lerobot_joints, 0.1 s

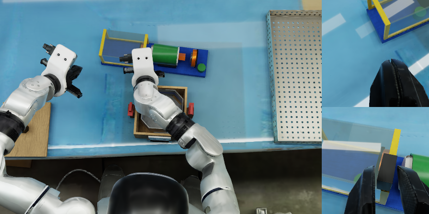R joints -68 -1 50 39 66 21 -43, 432 73 84, 85 20 -49, 23 -97 -1, 20. L joints -92 88 -102 3 -95 23 -14, 362 224 132, 62 -31 -72, -45 -89 -1, 0. Camera 81 -17 955, 24 2 -97, 10 -99 0
{"right_j1.pos": -67.8, "right_j2.pos": -0.8, "right_j3.pos": 49.9, "right_j4.pos": 38.7, "right_j5.pos": 65.9, "right_j6.pos": 21.0, "right_j7.pos": -43.1, "right_grip.pos": 24, "left_j1.pos": -92.5, "left_j2.pos": 88.0, "left_j3.pos": -101.6, "left_j4.pos": 2.6, "left_j5.pos": -94.6, "left_j6.pos": 22.7, "left_j7.pos": -13.6, "left_grip.pos": 0}

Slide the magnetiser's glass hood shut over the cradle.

{"right_j1.pos": -64.1, "right_j2.pos": -7.5, "right_j3.pos": 49.6, "right_j4.pos": 29.4, "right_j5.pos": 66.9, "right_j6.pos": 22.9, "right_j7.pos": -45.7, "right_grip.pos": 22, "left_j1.pos": -92.5, "left_j2.pos": 88.0, "left_j3.pos": -101.6, "left_j4.pos": 2.6, "left_j5.pos": -94.6, "left_j6.pos": 22.7, "left_j7.pos": -13.6, "left_grip.pos": 0}
